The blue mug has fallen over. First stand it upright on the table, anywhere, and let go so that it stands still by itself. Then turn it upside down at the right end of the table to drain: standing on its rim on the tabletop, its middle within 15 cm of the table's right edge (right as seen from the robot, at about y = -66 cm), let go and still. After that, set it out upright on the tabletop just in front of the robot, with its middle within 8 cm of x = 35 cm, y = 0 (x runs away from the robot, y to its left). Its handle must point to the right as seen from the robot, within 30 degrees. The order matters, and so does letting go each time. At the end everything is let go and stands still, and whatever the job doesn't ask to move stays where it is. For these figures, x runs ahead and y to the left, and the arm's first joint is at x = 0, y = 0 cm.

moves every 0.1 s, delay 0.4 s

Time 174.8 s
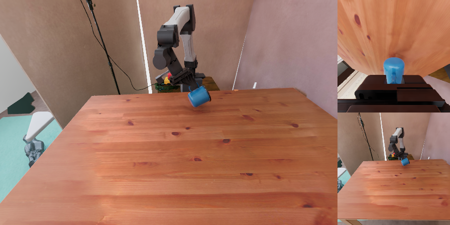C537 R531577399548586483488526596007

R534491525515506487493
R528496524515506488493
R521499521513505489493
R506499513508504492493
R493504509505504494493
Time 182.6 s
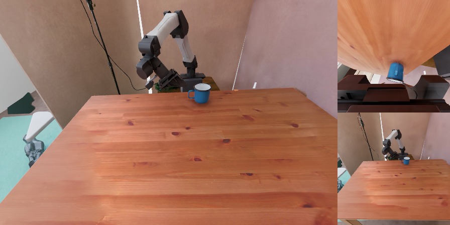C537 R515581410560579488497518598050

R501502500
R500502500
R500502500
R500502500
R500502500
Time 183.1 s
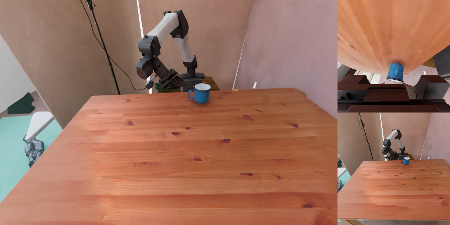C537 R515581410560579488497518598050

R500502500
R500502500
R500502500
R500502500
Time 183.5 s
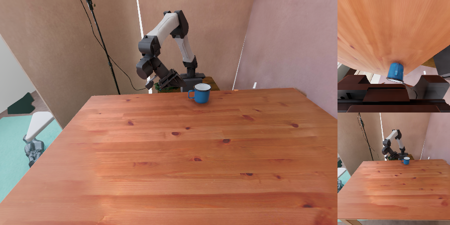C537 R515581410560579488497518598050

R500502500
R500502500
done
